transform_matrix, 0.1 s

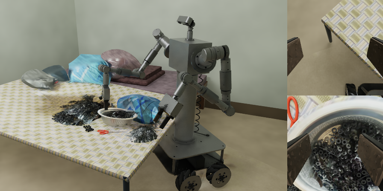R 547 -196 143, 8 7 -99, -9 -99 -8, 56. L 372 439 270, 57 0 -82, 1 -100 1, 78. Camera 890 1615 902, -32 -88 -34, -94 34 0
right matrix: 0.993 -0.086 0.077 0.547 -0.091 -0.993 0.073 -0.196 0.070 -0.079 -0.994 0.143; gripper: 0.056
left matrix: 0.824 0.015 0.566 0.372 0.019 -1.000 -0.001 0.439 0.566 0.011 -0.824 0.270; gripper: 0.078

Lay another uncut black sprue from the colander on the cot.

right matrix: 0.960 -0.280 0.002 0.520 -0.280 -0.959 0.049 -0.214 -0.012 -0.048 -0.999 0.121
left matrix: 0.824 0.015 0.566 0.372 0.019 -1.000 -0.001 0.439 0.566 0.012 -0.824 0.270
